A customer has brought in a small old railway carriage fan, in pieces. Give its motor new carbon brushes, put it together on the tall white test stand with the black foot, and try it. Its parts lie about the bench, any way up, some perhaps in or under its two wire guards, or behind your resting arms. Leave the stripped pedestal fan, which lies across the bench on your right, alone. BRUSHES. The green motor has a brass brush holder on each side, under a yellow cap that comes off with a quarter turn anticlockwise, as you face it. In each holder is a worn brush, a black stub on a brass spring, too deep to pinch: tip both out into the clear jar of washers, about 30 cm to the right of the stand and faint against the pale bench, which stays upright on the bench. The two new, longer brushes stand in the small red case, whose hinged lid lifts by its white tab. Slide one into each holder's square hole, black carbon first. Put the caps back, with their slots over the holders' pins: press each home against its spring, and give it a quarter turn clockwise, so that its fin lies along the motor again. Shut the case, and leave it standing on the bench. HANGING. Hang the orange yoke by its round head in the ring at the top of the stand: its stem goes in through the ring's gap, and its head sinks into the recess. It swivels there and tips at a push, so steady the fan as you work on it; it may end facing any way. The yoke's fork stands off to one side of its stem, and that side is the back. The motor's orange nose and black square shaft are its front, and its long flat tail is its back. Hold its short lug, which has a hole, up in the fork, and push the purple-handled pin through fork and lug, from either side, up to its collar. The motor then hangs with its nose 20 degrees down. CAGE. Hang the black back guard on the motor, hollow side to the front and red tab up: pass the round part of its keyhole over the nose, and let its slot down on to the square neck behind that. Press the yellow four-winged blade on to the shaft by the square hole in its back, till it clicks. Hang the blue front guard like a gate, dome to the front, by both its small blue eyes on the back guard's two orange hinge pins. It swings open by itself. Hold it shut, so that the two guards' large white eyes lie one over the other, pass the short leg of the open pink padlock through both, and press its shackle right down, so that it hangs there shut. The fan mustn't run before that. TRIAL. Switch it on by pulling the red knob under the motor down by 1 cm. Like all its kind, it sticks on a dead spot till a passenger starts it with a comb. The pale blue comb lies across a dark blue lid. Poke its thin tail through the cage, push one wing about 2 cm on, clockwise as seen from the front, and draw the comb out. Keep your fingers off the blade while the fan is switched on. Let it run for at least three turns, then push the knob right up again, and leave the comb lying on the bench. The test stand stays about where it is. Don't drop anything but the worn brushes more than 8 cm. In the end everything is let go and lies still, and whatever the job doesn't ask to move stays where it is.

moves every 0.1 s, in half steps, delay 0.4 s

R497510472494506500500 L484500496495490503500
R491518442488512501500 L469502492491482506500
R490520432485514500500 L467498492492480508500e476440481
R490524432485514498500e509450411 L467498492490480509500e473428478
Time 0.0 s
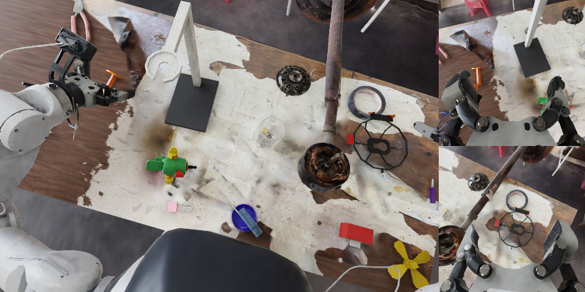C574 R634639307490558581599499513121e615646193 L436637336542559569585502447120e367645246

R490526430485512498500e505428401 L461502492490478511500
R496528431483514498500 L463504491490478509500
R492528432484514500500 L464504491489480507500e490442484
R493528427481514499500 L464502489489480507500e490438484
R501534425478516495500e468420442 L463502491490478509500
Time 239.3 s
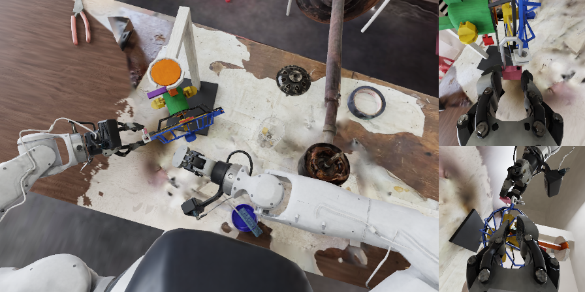C574 R469655288413525542476403508010e591605234 L449668309587537533520535408031e358615223

R456480512469516508493e454478521
R460476519471516508493
R464476526475516507500
R467480525477514506500e459478511
R477486521481512505500e464470503
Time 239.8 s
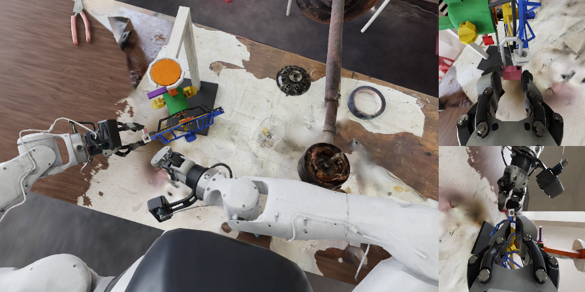C574 R458651288419533548487409540004e583603240 L449668309587537533520535408031e358615223

R482486519488508503500
R486490518490506503500
R490490515492506502500e479476497
R490494511492504502500e478470494
R491492513494504502500
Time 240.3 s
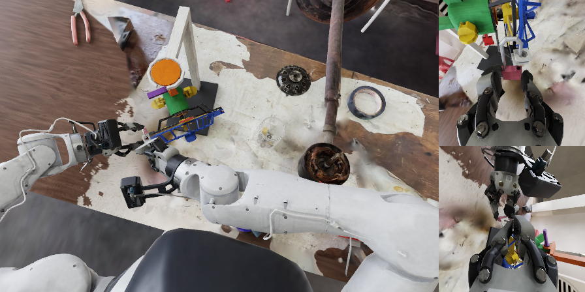C574 R451647294423540550498420560000e573599243 L449668309587537533520535408031e358615223

R493494514494504502500
R490494511492504502500
R493494506494502502500e481474491
R496498501e485474490
R501498504
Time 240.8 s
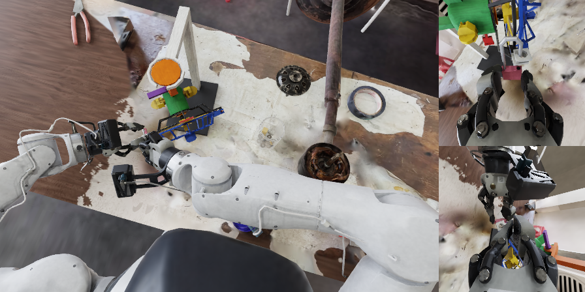C574 R449646297425542551503425566000e569595243 L449668309587537533520535408031e358615223

hold
hold
hold
R496512507502498501500
R493528512502496501500
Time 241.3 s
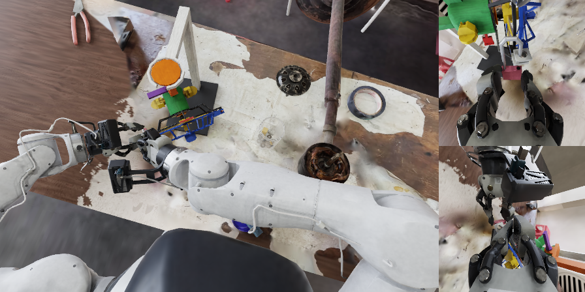C574 R448645298426544551504427568000e566592242 L449668309587537533520535408031e358615223

R494532510
R498524507e484496502
R497516505e484490500
R498516507
R497510505 L501494498
R501506502 L503488495
L503488495
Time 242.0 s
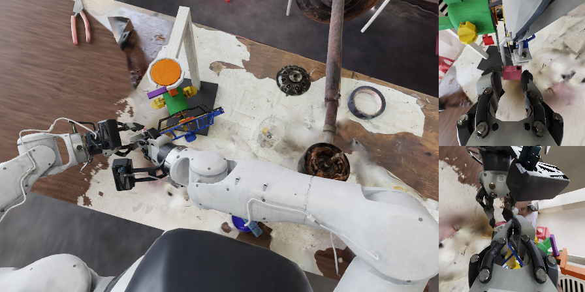C574 R446650300424542550503427568000e564594243 L449668309587537533520535408031e358615223

L503488497
L503486495
Re493490496 L503486495
Re492488494 L503486497
L503484497
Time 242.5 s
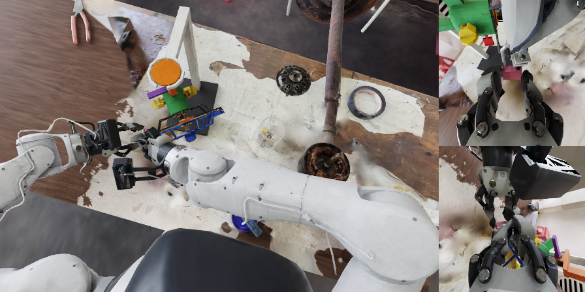C574 R446652301425543550503426567000e562593244 L449667309587538533520535408031e358615222

L503486497
L501492498
L502494499
L502494499
L502494499
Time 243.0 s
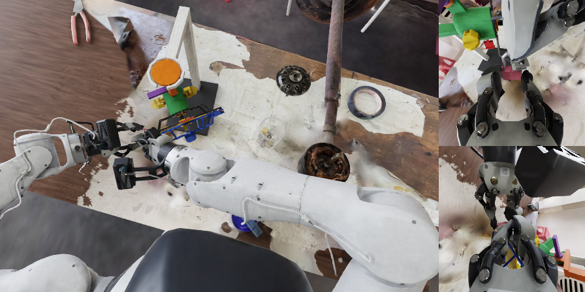C574 R446652301424542550503426568000e562592243 L449665308587538533520535408031e358614221

L502496499
L502496499
L502496499
L502496499
L502496499
L502496499
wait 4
R506472490 L498506501
R511446480 L497512503
R510444483 L493518506
R504466493 L493516506499498502514
R501488498e498488492 L495512503499498502514
R500492500e497490495 L495512503499498502512
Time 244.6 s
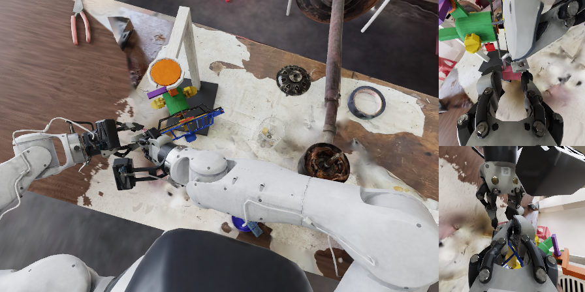C574 R447650300425544550503427568000e562590242 L450664307587536533520535408031e358614220

R498494501 L492512502
R498494501 L492512502
R500494500 L492512502
R500494500 L494512502
R501494502 L467500492
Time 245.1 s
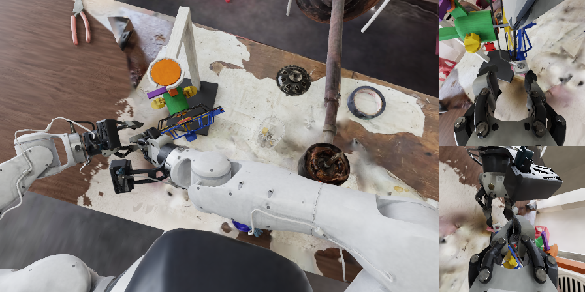C574 R448645298425543550503427568000e564587239 L450664308587536533520535409044e358615221

R501494502 L442486482
R498494501 L429480482
R507484494503494497500 L452486500501502498500
R517476487504486493500 L474496517502506491500
R533464483505478488500e524464458 L491508537500514485500
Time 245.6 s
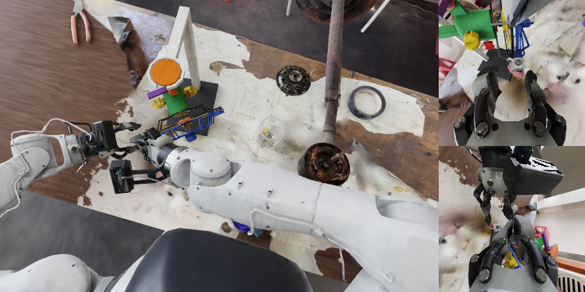C574 R448645298425543550503427568000e564586238 L447664306587537532519535408044e358614220

R542460478506474482500e526458452 L497516552499520480500
R545458482507474481514 L512524561499518480494
R539460483507476486505 L523530564498516484494
R528472490506484490500 L523526546497514488500
R527478491506484490500 L530526542497510490495
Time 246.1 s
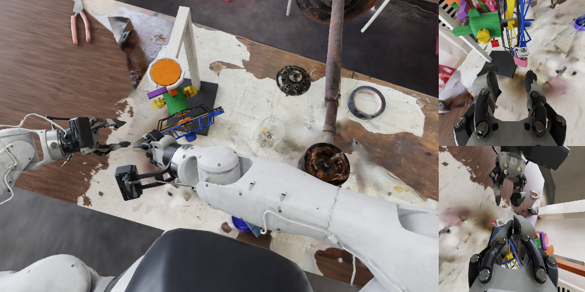C574 R452642294422549539488427567000e567583234 L439661309593528525514534407044e359615221

R531482484505478486506 L540528543499512488500
R530480488505482488507 L543526538499512490500
R530482488503482489508 L545526538500510492500
R533486483503478487506 L553524536499510490500
R528486488506482490500 L549524530498508492500
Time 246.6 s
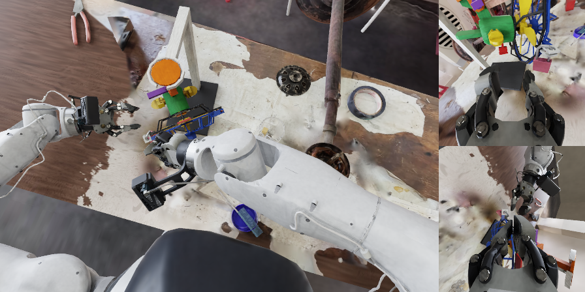C574 R460637288423559525464428559002e572578227 L447665322599513511506532405036e363625244

R533490483505478488505 L523518517
R541496475506472482500e503490487 L503512505
R541498477506472482507e498488486 L497510503
R543504476505472480505 L496508501
R543512476505470480507 L498508501
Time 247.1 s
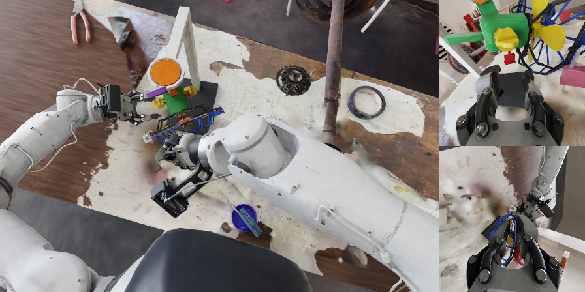C574 R469636283428568512444433549011e575577225 L459668330600503501500532405035e372633259

R543516474506470482505 L498508501
R543522474503470481507e484484488 L498508501
R545526474503470481505e480480487 L498508501
R545534476507470480508 L498508501
R545538474505470480506 L498508501
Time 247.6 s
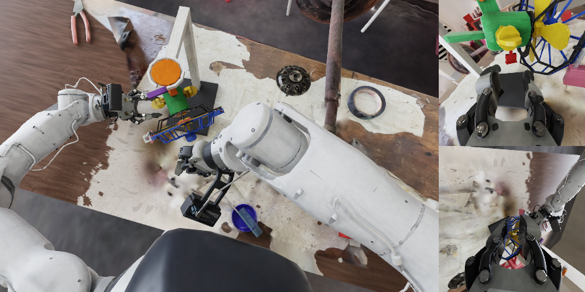C574 R480638275441580496422444528021e575576223 L459668330600503501500532405035e373633260

R544544470503470479507 L499508498
R542548470505470480505 L499506498
R524528481503482489500
R524530481501482489505
R536544478504474484505
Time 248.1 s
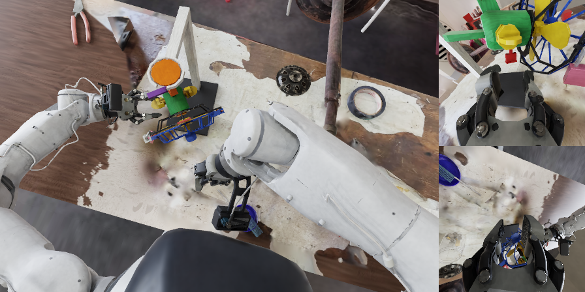C574 R492648268459590484409459502032e572574221 L459669330600504502500532405035e373633260

R528538480501482487500
R524538481501482487505e484494500
R532550479502476485500e480494501
R529544478502480485500
R528544480503482487500
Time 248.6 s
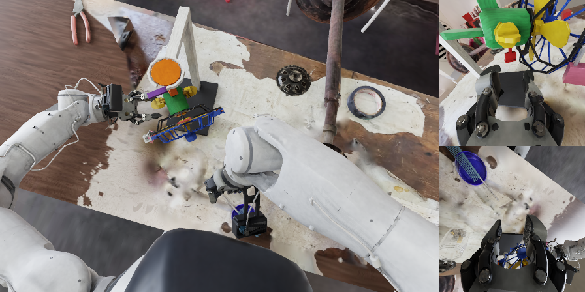C574 R500658262475595480406472482040e570573222 L459669330600504502500531405035e373633260

R530552482503478487500
R528552480501478487500
R525554479501480487500
R527560478503478487500
R527558478501480487500
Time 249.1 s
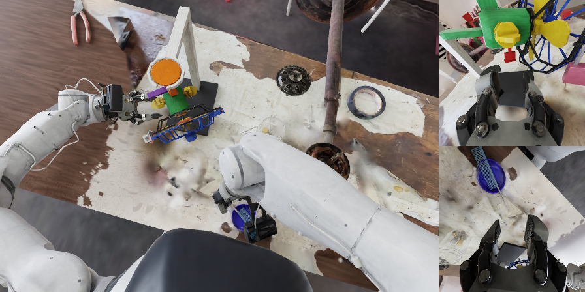C574 R508670257491597479408484465044e566572223 L459669330600504501500531405035e373633260

R517534485500488492500
R512528491500490494500e481498505 Le503490505
R512530493502488493500e479500506 Le503490505
R516528490502490493500 L501494502
R510522491501492496500 L502492501
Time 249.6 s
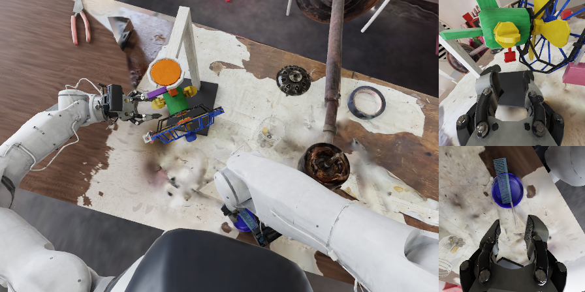C574 R515683253506598480414495450044e562574227 L459669330600504502500531405035e373633260

R508520492499492496500 L502494501
R505516495499494498500 L500496500
R503514497499494498500
R503512497 L501496502
R503512497501496498500 L501496502
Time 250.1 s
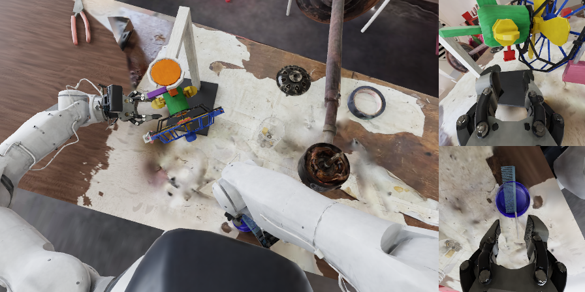C574 R519690251513597481418500443044e558574228 L459670330600505502500531405035e373632261

R505512497501494498500 L501496502
R503510495 L501496502
R501504498 L501496502
hold
hold
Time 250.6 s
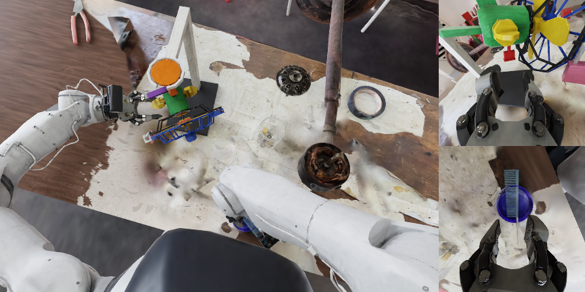C574 R520693250516597482420502440044e557575230 L459670330600505502500531405035e373632261

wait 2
R501530496 L519500501
R502554491 L532500504
R507550488 L531498500501502498500
R506534492 L532498502
R503524495 L536500503
R503518495 L532500502
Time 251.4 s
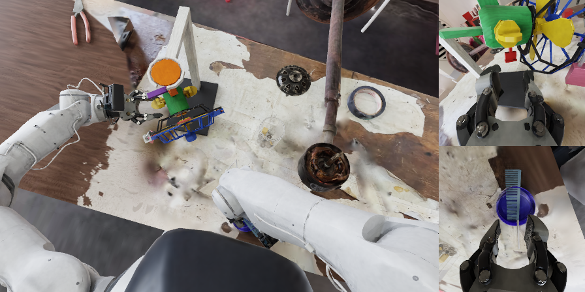C574 R520698250516597483421502439044e556577232 L461670331600504502500531405035e374632261

R501510498500500500460 L521500501
R502504499500500500460 L515500500
R500500500500500500470 L515500500
R500500500500500500476 L516498500
R500500500500500500476 L510498499502500499465
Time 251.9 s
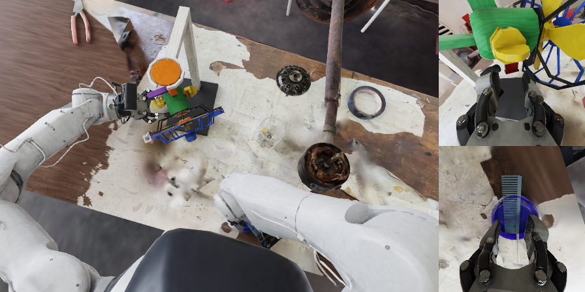C574 R521705248516597482421502439038e555581236 L469670331600503501500531405035e376633264

R500500500500500500476 L504498499502500499465
L502500499500500500476
L502500499500500500476
L501500498500500500476
L500506500
